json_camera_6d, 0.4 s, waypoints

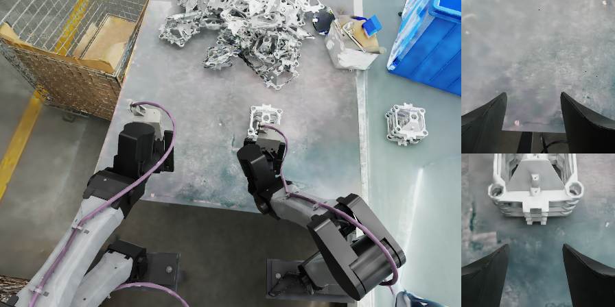R 92 -2 893, 13 -60 79, 99 13 -6, 58. L -187 -3 785, 4 -43 90, 100 6 -2, 58. Camera 875, 1 -39 -92
{"right": {"position": [0.092, -0.002, 0.893], "rotation": [0.067, -0.790, -0.610, 0.989, 0.132, -0.062], "gripper": 0.058}, "left": {"position": [-0.187, -0.003, 0.785], "rotation": [0.046, -0.900, -0.433, 0.998, 0.060, -0.020], "gripper": 0.058}}

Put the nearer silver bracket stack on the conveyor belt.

{"right": {"position": [0.093, -0.008, 0.920], "rotation": [0.065, -0.800, -0.596, 0.992, 0.119, -0.051], "gripper": 0.058}, "left": {"position": [-0.187, -0.003, 0.784], "rotation": [0.046, -0.901, -0.432, 0.998, 0.060, -0.019], "gripper": 0.058}}
